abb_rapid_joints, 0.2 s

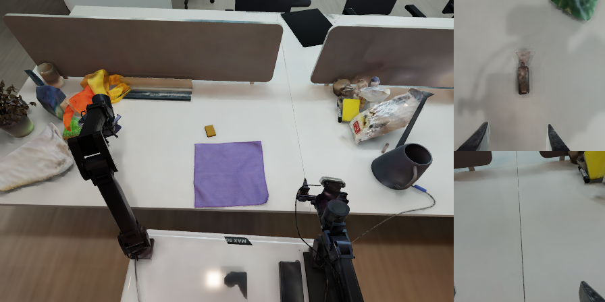R joints 2 3 2 -12 5 7, 240 -307 110, 96 -3 -29, -6 -99 -8, 88. L joints 21 119 96 -48 -18 -43, 415 536 73, 13 39 -91, 94 -35 -2, 41. Camera -151 32 926, 53 0 -85, 4 -100 2
T_ROB_R: MoveAbsJ [1.8,3.5,1.6,-12.3,4.6,7.0], vmax, fine, tool0;
T_ROB_R: g_MoveTo 88.2;
T_ROB_L: MoveAbsJ [20.8,119.2,96.4,-47.9,-17.8,-43.4], vmax, fine, tool0;
T_ROB_L: g_MoveTo 41.0;

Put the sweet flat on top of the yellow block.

T_ROB_L: MoveAbsJ [21.9,120.7,98.1,-48.6,-17.4,-43.1], vmax, fine, tool0;
T_ROB_L: g_MoveTo 40.1;
